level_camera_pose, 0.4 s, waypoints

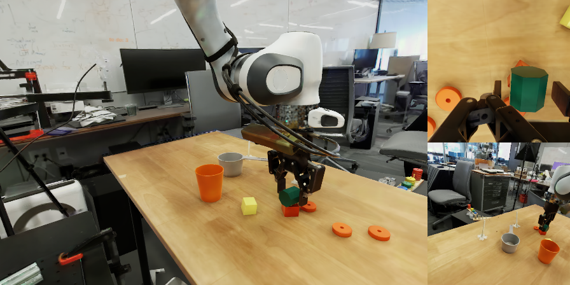R 167 291 481, 0 100 -1, -50 1 86, 63. Camera 337, -2 30 95, 100 5 0
R542573370500600499450501586063

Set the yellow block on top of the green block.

R535561370500600499459500591062
